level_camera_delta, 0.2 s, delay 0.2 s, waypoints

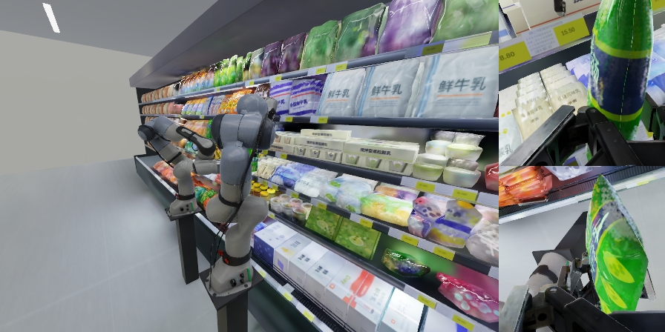R 17 242 1133, -32 93 17, 35 28 -89, 88. L -2 314 1146, 93 2 38, 36 29 -89, 37. Camera 993, 0 27 96, 100 0 0

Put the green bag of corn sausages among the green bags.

R500500503500500500501 L499499503501500500463
